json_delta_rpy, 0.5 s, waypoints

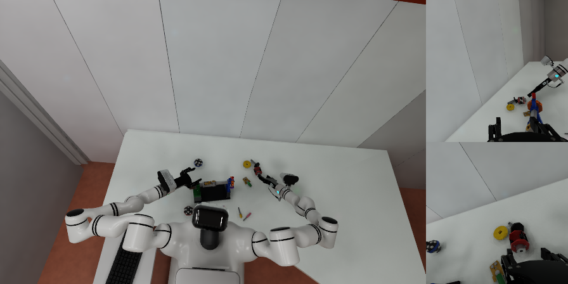R 436 -280 63, 68 43 -59, 16 -87 -46, 57. L 326 98 271, 61 -71 -37, -79 -58 -19, 55. Camera -161 6 1423, 51 2 -86, 8 -100 3

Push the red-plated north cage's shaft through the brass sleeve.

{"right": {"position": {"x": -2.2, "y": 0.4, "z": -2.3}, "rotation": {"roll": -0.2, "pitch": 0.2, "yaw": 0.2}, "grip": 0.93}, "left": {"position": {"x": -8.3, "y": -5.7, "z": 3.3}, "rotation": {"roll": 7.9, "pitch": -8.4, "yaw": -4.0}, "grip": 0.91}}
